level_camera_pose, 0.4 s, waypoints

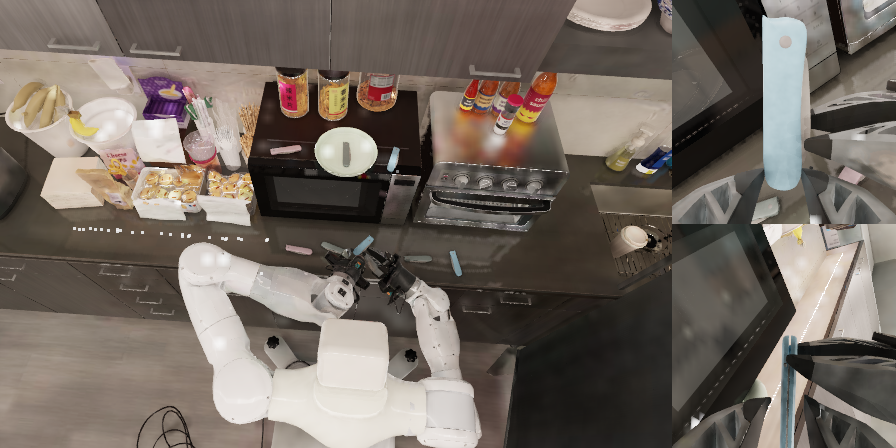R 117 1061 511, -78 -35 52, -39 -38 -84, 18. L 87 1070 510, 30 53 80, 78 34 -52, 20. Camera 1216, 2 87 50, 100 -2 0
R529765378422465552461462416018 L522767377530553580578534448020

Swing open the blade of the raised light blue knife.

R529765378422466552462461416000 L522767377530553580578534448000
